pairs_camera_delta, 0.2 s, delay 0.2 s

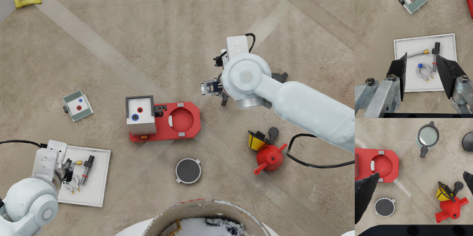R 127 -81 1230, -3 -1 100, 99 -13 3, 95. L -297 105 1231, -5 -21 98, 97 24 10, 35. Camera 1435, 0 -25 -97

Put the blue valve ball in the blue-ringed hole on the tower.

R: position x=+0 y=+0 z=+0 rotation rx=+0.1 ry=+0.0 rz=+0.0 | L: position x=-7 y=+13 z=+36 rotation rx=-7.5 ry=-1.4 rz=+14.9 grip=-1
